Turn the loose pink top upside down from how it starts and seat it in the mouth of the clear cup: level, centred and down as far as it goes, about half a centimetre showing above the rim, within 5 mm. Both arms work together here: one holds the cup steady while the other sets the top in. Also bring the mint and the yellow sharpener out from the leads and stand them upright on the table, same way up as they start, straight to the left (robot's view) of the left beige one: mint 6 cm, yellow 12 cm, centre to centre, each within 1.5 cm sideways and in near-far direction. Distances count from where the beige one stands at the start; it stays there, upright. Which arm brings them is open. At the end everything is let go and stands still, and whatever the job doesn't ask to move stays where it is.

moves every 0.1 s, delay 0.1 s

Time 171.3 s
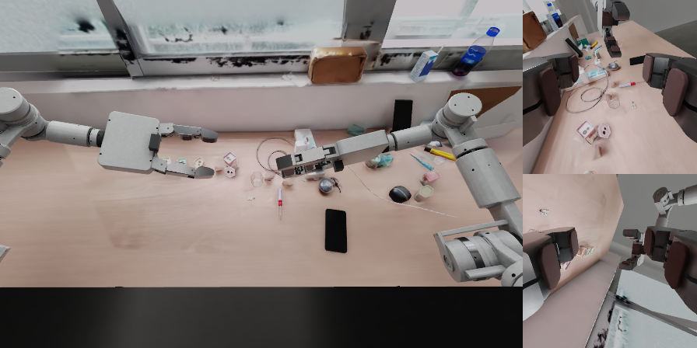C558 R516655350404526490479408466101e629628281 L464648357595532504493534406101e338612276 E500558

R502513500510502495500 L502509504515501512500
R502512501511502495500 L502509503514503513500
R502513500511502495500 L502509503513504513500e498493506
R502513500511501496500 L502509505513505512500e500493509
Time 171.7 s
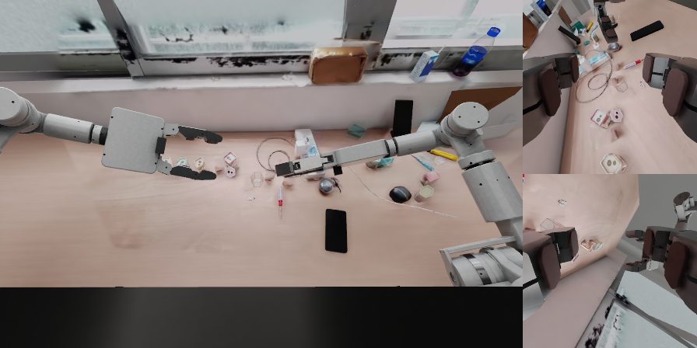C558 R517660351406534498471417453101e632631273 L464654359587548509482550415101e335609276 E500558

R502513500510501496500 L504508505513506512500
R502513501510502495500 L503510505513506513500
R501513501511502495500 L503509505513505513500
R500513500511502496500 L503509504512506513500
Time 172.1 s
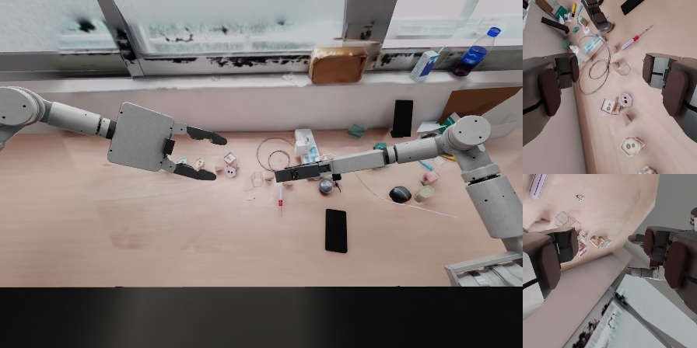C558 R518666352408540506464428441101e633634266 L465658361578562513465560428101e336605281 E500558

R499513501510502496500 L504510503512507513500
R497513501510502495500 L503511505511507514500
R496512501510501495500 L503511504509508514500e501467528
R497507500506500497500 L500506504506505509500
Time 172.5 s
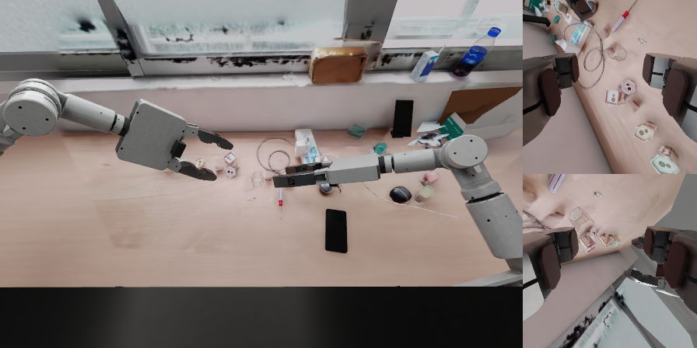C558 R517672353412544516458440432101e633637258 L466664363565574516445561442101e337598289 E500558

R496507501506501498500 L502506503505505508500
R494510503508502497500 L501511504506507512500
R494508500506501497500 L503507503505506509500
R494507501506501497500 L504506503505506508500e521509512
